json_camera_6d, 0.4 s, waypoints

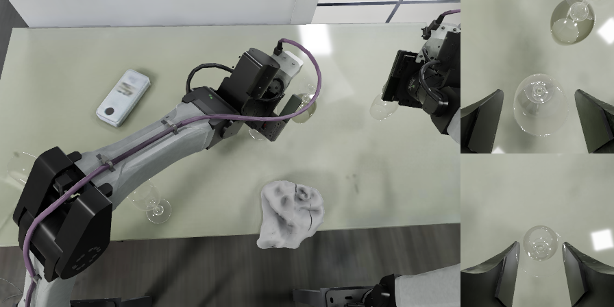R 373 -143 716, 12 -44 89, 98 17 -5, 51. L 75 -95 715, 49 -25 83, 73 64 -24, 86. Camera 718, 2 -37 -93
{"right": {"position": [0.373, -0.143, 0.716], "rotation": [0.126, -0.880, -0.458, 0.985, 0.167, -0.050], "gripper": 0.051}, "left": {"position": [0.075, -0.095, 0.715], "rotation": [0.472, -0.729, -0.496, 0.732, 0.638, -0.240], "gripper": 0.086}}

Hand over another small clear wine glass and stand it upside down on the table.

{"right": {"position": [0.373, -0.139, 0.724], "rotation": [0.130, -0.886, -0.446, 0.984, 0.169, -0.048], "gripper": 0.010}, "left": {"position": [0.075, -0.091, 0.727], "rotation": [0.472, -0.730, -0.494, 0.732, 0.637, -0.241], "gripper": 0.087}}
